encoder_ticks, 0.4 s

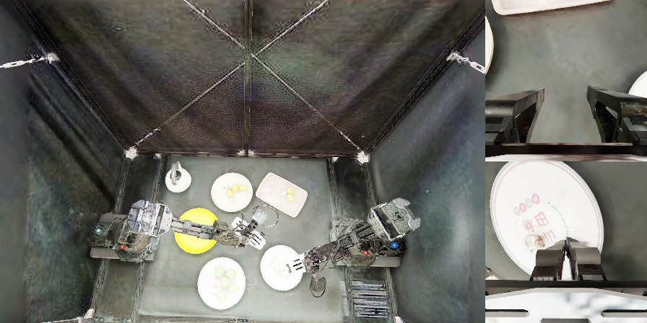R joints 22 -3 62 -1 6 -90, -104 -204 17, -16 37 -92, 35 -85 -40, 0. L joints -5 26 5 35 44 -79, 37 -45 70, 37 -35 -86, -64 -77 4, 49. Camera -233 1 1252, 45 1 -89, 3 -100 0
2296,2016,2753,2041,2119,1029,0,1995,2341,2109,2446,2552,1155,49

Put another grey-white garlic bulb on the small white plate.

2299,2021,2762,2041,2123,1030,0,2052,2348,2079,2428,2668,1043,50
